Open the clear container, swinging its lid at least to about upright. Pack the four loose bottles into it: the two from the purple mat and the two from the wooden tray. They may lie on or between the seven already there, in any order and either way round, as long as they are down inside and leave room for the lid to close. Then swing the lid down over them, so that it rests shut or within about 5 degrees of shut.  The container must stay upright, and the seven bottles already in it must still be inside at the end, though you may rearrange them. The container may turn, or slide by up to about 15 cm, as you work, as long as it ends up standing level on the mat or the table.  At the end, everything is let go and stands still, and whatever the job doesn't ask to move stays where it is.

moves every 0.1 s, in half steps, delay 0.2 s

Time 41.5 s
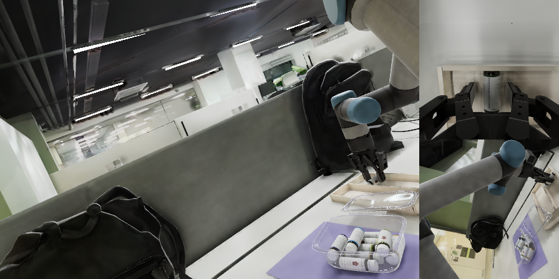C504 R611605485500600500538500408044

R496496496500498500460
R496496498500500500475
R496496498500500500478
R496496498500500500478
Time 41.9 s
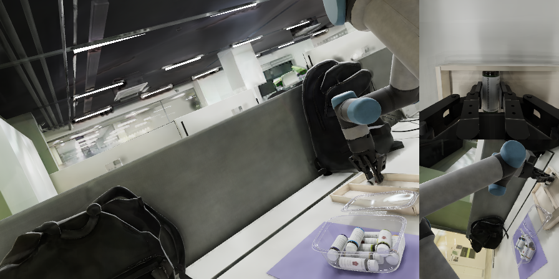C504 R611605485500600500539500408022

R496496498500500500478
R496496500
R498498500
R498498500
hold
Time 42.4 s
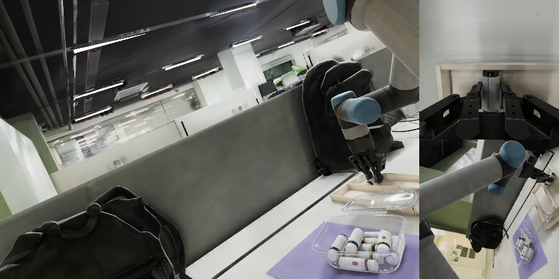C504 R610605485500600500539500408022

R498488500
R500478500
R500446500
R500424500
R485402477502496500490
R468396453502494500490
